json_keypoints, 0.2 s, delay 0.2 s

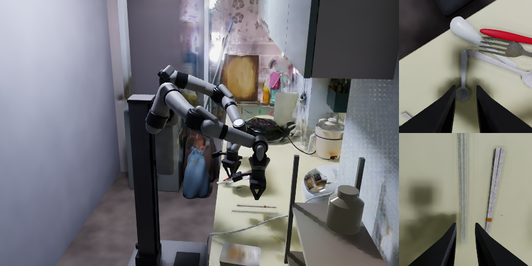R 489 -367 81, 0 0 -100, 1 100 0, 22. L 377 -138 64, 0 1 -100, 50 87 0, 24. Base. Camera 372 -1774 882, -9 94 -34, 100 9 0
{"right": {"points": [489.0, -367.6, 201.2, 489.0, -388.5, 81.2, 489.4, -346.5, 81.2]}, "left": {"points": [377.3, -138.3, 184.0, 388.1, -118.3, 64.1, 365.9, -156.9, 63.9]}, "base": [0.0, 0.0, 0.000]}

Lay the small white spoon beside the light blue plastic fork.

{"right": {"points": [488.8, -367.5, 201.2, 488.8, -389.2, 81.2, 489.2, -345.8, 81.2]}, "left": {"points": [379.4, -143.0, 177.2, 390.9, -123.2, 57.3, 368.7, -161.3, 57.0]}}
